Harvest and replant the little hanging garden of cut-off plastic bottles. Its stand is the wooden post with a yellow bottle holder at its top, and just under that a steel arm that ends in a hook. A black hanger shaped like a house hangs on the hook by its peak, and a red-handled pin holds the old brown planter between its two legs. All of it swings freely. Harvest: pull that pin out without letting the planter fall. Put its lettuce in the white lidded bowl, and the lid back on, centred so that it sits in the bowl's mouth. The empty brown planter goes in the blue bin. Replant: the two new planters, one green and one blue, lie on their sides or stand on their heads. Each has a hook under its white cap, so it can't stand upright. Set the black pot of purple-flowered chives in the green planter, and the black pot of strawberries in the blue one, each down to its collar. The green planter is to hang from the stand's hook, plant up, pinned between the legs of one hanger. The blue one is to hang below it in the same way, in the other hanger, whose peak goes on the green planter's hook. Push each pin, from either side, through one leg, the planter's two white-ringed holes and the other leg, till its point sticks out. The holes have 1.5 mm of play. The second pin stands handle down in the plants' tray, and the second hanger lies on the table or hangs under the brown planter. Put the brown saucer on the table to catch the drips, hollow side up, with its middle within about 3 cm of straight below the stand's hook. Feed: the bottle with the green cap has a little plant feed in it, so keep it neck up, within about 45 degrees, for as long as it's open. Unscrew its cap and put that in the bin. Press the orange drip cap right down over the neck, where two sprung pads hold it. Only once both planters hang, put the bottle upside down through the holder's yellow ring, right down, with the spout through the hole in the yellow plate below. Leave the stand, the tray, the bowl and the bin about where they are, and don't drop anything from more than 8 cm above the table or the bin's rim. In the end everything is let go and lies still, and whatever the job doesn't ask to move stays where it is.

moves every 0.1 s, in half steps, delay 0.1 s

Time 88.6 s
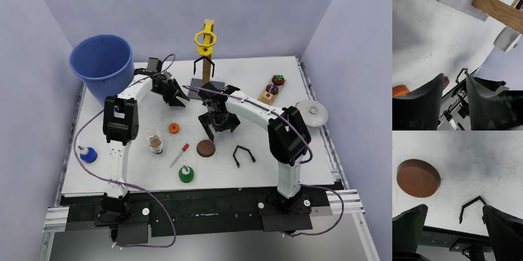C562 R521724358496599512589498546087 L485722403571570513563430535032

R461502474486490495500
R469500478486492495500
R469500478488490495500
R471500476488490495500
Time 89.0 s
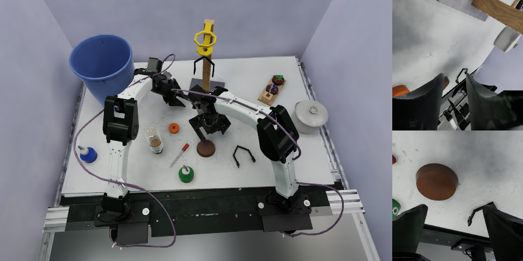C562 R514725357495600508586501551087 L485722403571570513563430535032

R477500475488490493500
R483498479490492493500
R489498481490494493500
R491498481492494494500
